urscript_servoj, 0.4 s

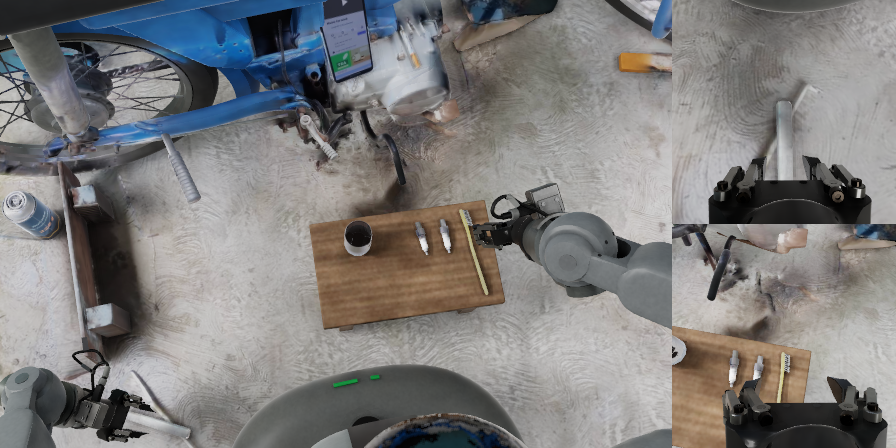R joints 17 14 -72 124 115 -32 45, 416 -262 317, 42 9 -90, 20 -98 0, 74. L joints 70 -35 -8 -68 28 -39 56, 185 418 25, -17 -38 -91, -91 41 -1, 40. Camera 116 55 1483, 27 -4 -96, -14 -99 0
servoj([0.3043, 0.2432, -1.2629, 2.1641, 2.0101, -0.5586, 0.7890]) # right
rq_move(61) # right
servoj([1.2282, -0.6113, -0.1389, -1.1793, 0.4849, -0.6799, 0.9717]) # left
rq_move(150) # left

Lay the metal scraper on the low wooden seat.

rq_move(58) # right
servoj([1.1734, -0.6381, -0.0536, -1.1163, 0.5098, -0.6787, 0.9225]) # left
rq_move(176) # left
